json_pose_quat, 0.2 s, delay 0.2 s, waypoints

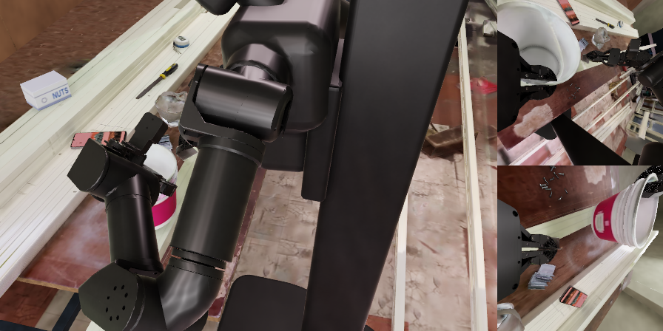R 295 -224 94, 49 49 -73, 83 -52 21, 2. L 229 47 189, -18 -62 -77, -92 38 -10, 8. Camera -131 759 930, 17 -74 -66, -97 -23 0
{"right": {"position": [0.295, -0.224, 0.094], "rotation": [0.088, -0.793, -0.483, -0.360], "gripper": 0.002}, "left": {"position": [0.229, 0.047, 0.189], "rotation": [0.258, 0.507, -0.791, 0.225], "gripper": 0.008}}

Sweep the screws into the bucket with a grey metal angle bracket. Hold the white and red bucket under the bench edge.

{"right": {"position": [0.232, -0.216, 0.092], "rotation": [0.122, -0.714, -0.597, -0.346], "gripper": 0.000}, "left": {"position": [0.168, 0.080, 0.187], "rotation": [0.262, 0.506, -0.791, 0.223], "gripper": 0.001}}
